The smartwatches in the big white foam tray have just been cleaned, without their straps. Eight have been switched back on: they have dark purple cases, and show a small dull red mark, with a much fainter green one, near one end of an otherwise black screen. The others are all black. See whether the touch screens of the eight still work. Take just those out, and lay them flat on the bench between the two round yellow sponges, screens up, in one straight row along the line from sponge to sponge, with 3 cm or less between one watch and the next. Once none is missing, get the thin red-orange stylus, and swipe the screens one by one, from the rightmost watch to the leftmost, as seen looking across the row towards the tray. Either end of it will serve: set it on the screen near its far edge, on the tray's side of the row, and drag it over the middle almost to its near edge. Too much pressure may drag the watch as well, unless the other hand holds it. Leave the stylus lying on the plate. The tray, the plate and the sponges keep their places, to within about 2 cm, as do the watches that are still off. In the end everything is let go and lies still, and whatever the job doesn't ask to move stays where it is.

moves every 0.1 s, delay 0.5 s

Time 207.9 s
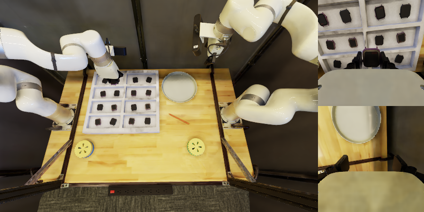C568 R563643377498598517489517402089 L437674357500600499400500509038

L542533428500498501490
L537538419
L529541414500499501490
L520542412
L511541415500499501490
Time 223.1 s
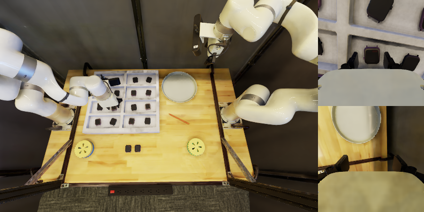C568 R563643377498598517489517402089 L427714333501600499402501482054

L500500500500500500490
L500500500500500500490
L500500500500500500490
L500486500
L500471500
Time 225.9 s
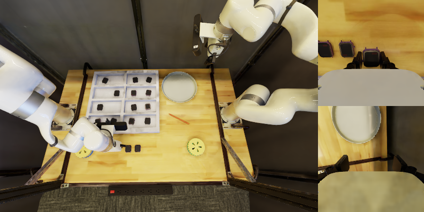C568 R563643377498598517489517402089 L439713269500600499400500500038

L500504500
L500509500
L499512501
L499512501
L500511501
L500511501
L500509501
L499506501
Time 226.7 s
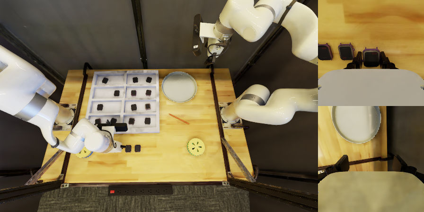C568 R563643377498598517489517402089 L439716268501600499400501500038

L500503500500500500514
L500501500500500500508
L500501500500500500505
hold
hold
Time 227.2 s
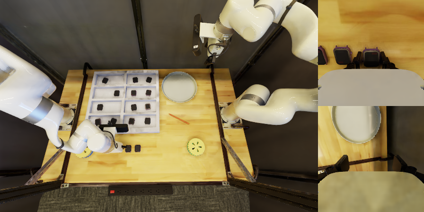C568 R563643377498598517489517402089 L439720269500600499400500499038

hold
L500490500
L500480500
L495466507500500500509
L488458515500500500509
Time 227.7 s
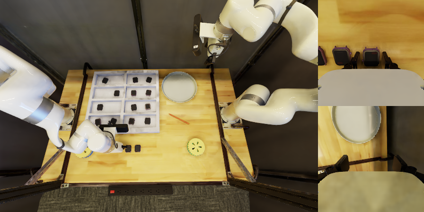C568 R563643377498598517489517402089 L439721269500600499400500499045

L482454523499500498507
L477456528
L485474517
L497490503
L499500500
hold
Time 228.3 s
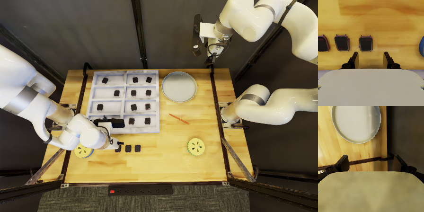C568 R563643377498598517489517402089 L434705275499600500400499500053

hold
L495501508500499500500
L483503529500495500500
L466508550500492500500
L452514559500490500500
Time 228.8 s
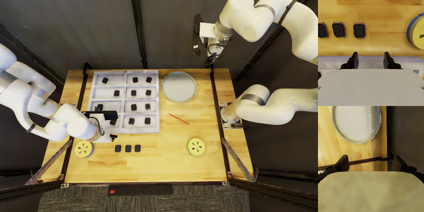C568 R563643377498598517489517402089 L430698279500600499400500500054

L446521555500489500500
L451523543500490500500
L467517526500493500500
L487507509
L498501501
hold
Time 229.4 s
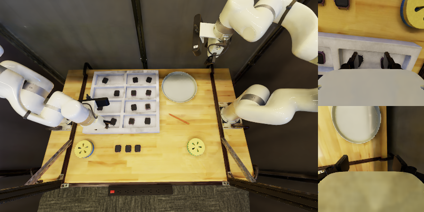C568 R563643377498598517489517402089 L412704302500600499401500486054

hold
hold
L500505500
L500510501
L497513501
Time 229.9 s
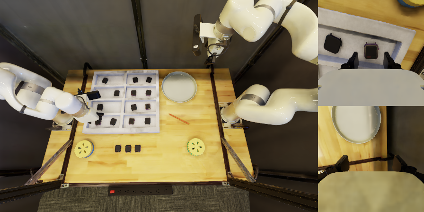C568 R563643377498598517489517402089 L404708309500600499402500480054

L498513501
L498512501
L497512501
L498509500
L498508500
L499504500500501501473
L498502501500501501473
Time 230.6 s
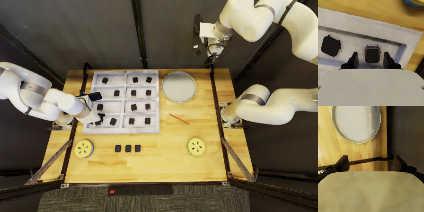C568 R563643377498598517489517402089 L405713309501600499402501480054

L500500500500500500481
L500500500500500500490
L500500500500500500490
L500500500500500500490
L500487500
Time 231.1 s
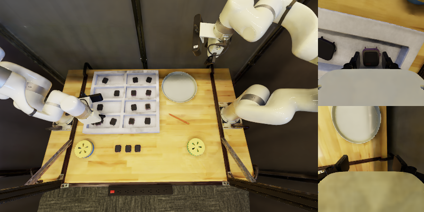C568 R563643377498598517489517402089 L404716309500600499402500480038

L500474500
L511461489
L515456479
L513471486
L507490496
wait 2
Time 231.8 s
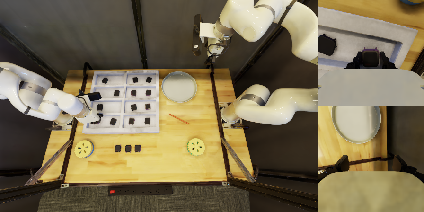C568 R563643377498598517489517402089 L404708308498600500402498480038

L503500497
L510500488500502500490
L519502477500505500490
L525506466500507500490
L527512457501507501490
L525518452501508501490
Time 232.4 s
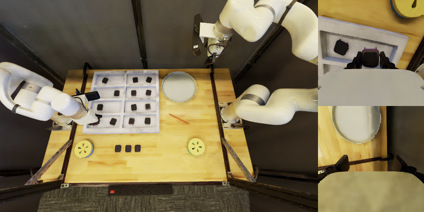C568 R563643377498598517489517402089 L407700304500600499402500480038

L522524449500508501490
L516526453500507502490
L510524462501506502490
L505516476501504501490
L501507491
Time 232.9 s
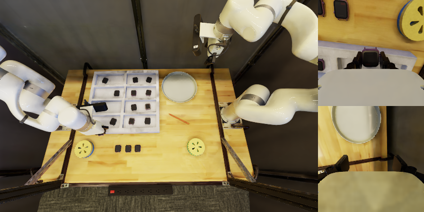C568 R563643377498598517489517402089 L420704285501600499400501492038

L501501498
hold
hold
hold
hold
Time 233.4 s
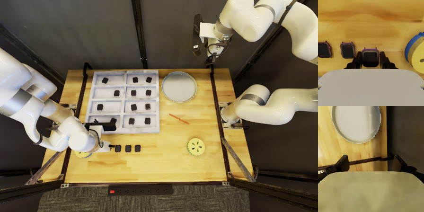C568 R563643377498598517489517402089 L424713269499600499400499500038

L500505500
L500509500
L499512501
L499512501
L498512501
L499511501
L499508501
L499506501
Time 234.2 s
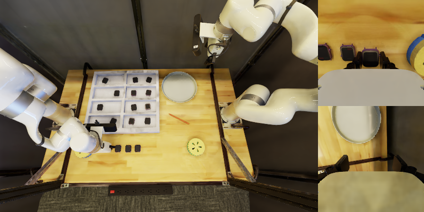C568 R563643377498598517489517402089 L425716268500600499400500500038

L499503500500500500514
L499502500500500500508
L500500500500500500505
hold
hold
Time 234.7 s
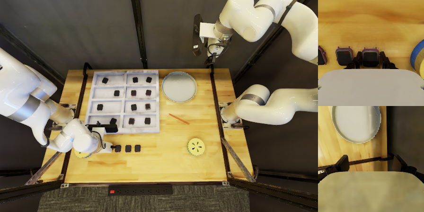C568 R563643377498598517489517402089 L425720268500600499400500500038

hold
L500490500
L500480500
L497467509499500499509
L493458519499500499509
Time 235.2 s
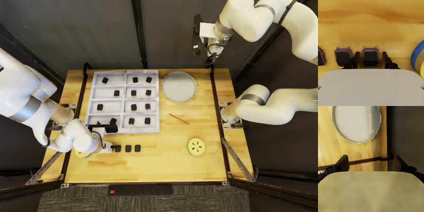C568 R563643377498598517489517402089 L424721268500600499400500500045

L497472513499499499507
L501490502
hold
hold
hold
hold
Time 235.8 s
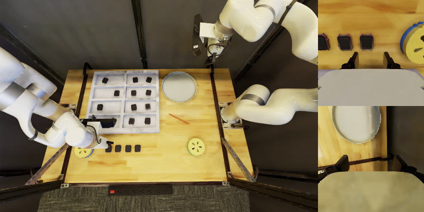C568 R563643377498598517489517402089 L423706273500600499400500500053

L494484514
L488467528
L490456531
L489457531
L489457531
L489457532
L490456531
L490457531
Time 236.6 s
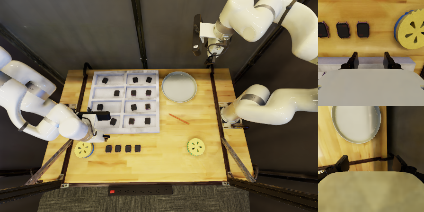C568 R563643377498598517489517402089 L418696283498600500400498500054

L490457531
L490457532
L490456532
L489456532
L495473518
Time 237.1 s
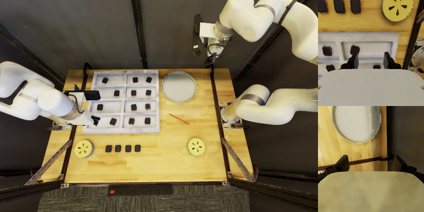C568 R563643377498598517489517402089 L410675301498600499400498500054

L501491504
hold
hold
R498500500
R494499502500502501500
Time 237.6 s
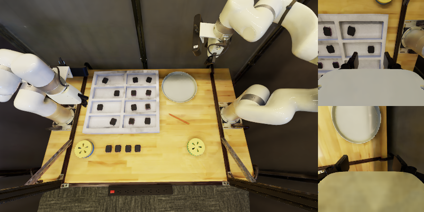C568 R563643377498598517489517402089 L405656315500600499400500500054

R488498504499505501500
R481498505499507501500
R474498506498508502500
R468499507498510502500
R462501508498512502500
R457504508497513502500
